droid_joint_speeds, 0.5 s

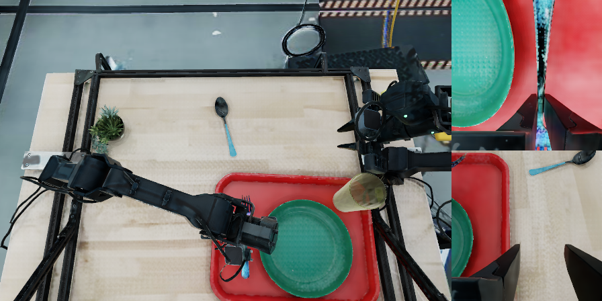R joints -13 42 55 -68 -1 -8, 40 -280 226, 12 59 -80, 99 -12 6, 36. L joints -19 136 123 -59 -6 76, -156 -52 88, -1 -30 -95, 6 95 -30, 5. Camera -211 3 859, 33 -1 -94, -2 -100 0

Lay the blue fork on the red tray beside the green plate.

[0.00, 0.00, 0.00, 0.00, 0.00, 0.00, 0.55, 0.00, 0.14, -0.17, 0.31, 0.00, 0.00, 1.00]
